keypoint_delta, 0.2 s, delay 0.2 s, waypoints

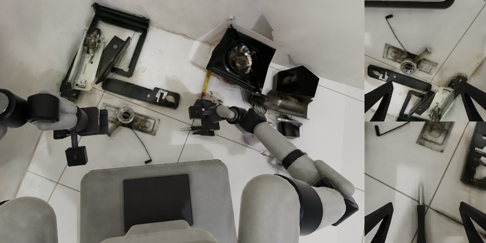R 116 850 219, -62 78 -7, -11 0 99, 88. L -212 661 142, 3 100 -1, -99 3 -12, 89. Camera 937, 8 97 25, 100 -8 0

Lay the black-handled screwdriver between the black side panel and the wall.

R547526505529504478497506481
